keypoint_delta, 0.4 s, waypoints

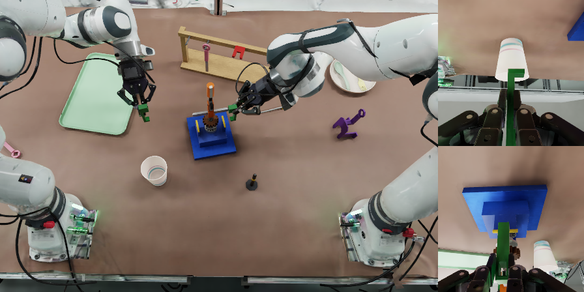R 74 929 596, -70 70 -13, 20 1 -98, 17. L -243 919 573, 17 62 -77, 98 -1 21, 7. Camera 1100, 2 90 44, 100 -2 0

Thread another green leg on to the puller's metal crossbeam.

R500500500503500483497500516 L497498494490499495504498498
